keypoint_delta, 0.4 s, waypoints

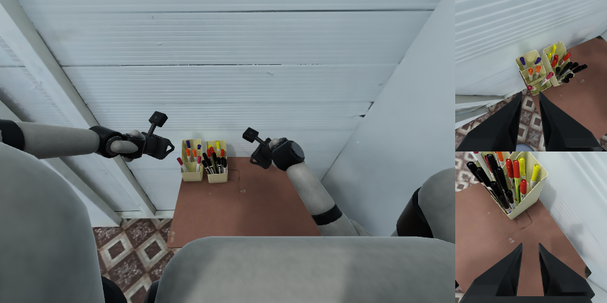R 104 508 453, -40 82 41, 58 -12 81, 29. L -219 444 455, 31 71 64, 90 0 -44, 29. Base. Camera 671, 0 72 70, 100 0 0

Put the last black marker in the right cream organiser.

R547494494485484519502489517 L500500500504500498496500502 B500500500
